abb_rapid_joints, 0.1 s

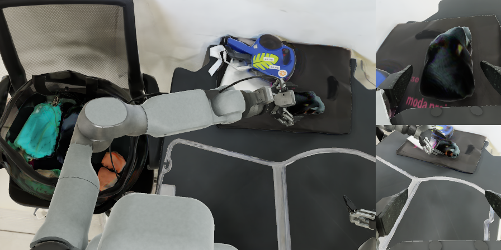R joints -131 51 109 121 49 -34 -55, 299 -437 223, 73 33 -60, 41 -91 -1, 100. L joints 165 92 -103 -58 -68 10 4, 609 -310 49, 39 -73 -57, -92 -30 -25, 90. Camera -70 -55 1390, 39 5 -92, 12 -99 0
T_ROB_R: MoveAbsJ [-130.6,51.3,108.8,121.4,49.1,-34.1,-55.0], vmax, fine, tool0;
T_ROB_R: g_MoveTo 100.4;
T_ROB_L: MoveAbsJ [165.5,91.6,-103.1,-58.5,-67.9,10.5,4.4], vmax, fine, tool0;
T_ROB_L: g_MoveTo 89.7;

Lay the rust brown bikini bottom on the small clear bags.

T_ROB_L: MoveAbsJ [164.7,90.1,-103.3,-61.1,-68.2,11.4,3.8], vmax, fine, tool0;
T_ROB_L: g_MoveTo 89.6;
